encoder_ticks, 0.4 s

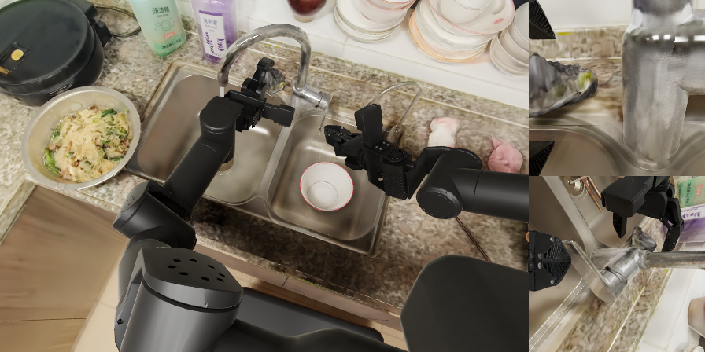R joints 96 -165 -55 -87 -96 -6 -24, 521 145 45, 53 62 -58, 76 -65 1, 0. L joints -24 31 -23 -65 -53 3 -17, 655 360 -8, 86 -3 -51, -51 2 -86, 106. Camera 61 159 800, 35 13 -93, 33 -94 0
3143,168,1418,1062,952,1976,1778,0,1772,2406,1781,1308,1442,2078,1860,106

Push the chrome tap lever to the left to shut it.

3139,183,1419,1039,962,1973,1782,0,1770,2402,1779,1318,1440,2076,1868,106
